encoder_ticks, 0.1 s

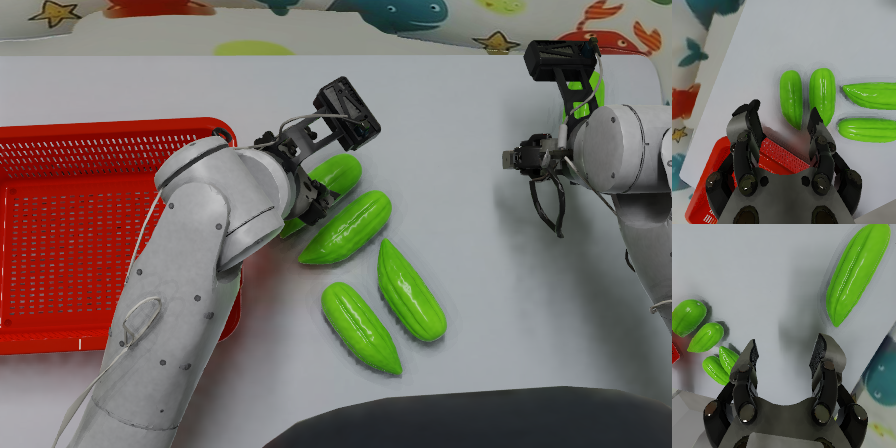R joints -56 -64 67 -92 -54 22 87, 479 -209 102, 28 16 -95, 5 -99 -16, 74. L joints 63 -87 -67 -95 78 -32 -78, 466 53 116, 38 -32 -87, -82 -56 -15, 60. Camera 187 34 1026, 23 -1 -97, -3 -100 0
1414,1318,2806,1002,1431,2297,3034,74,2767,1054,1289,968,2931,1682,1156,60

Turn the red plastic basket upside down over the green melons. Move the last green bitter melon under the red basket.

1463,1320,2791,1066,1421,2313,3045,75,2792,1103,1325,873,2938,1711,1133,32
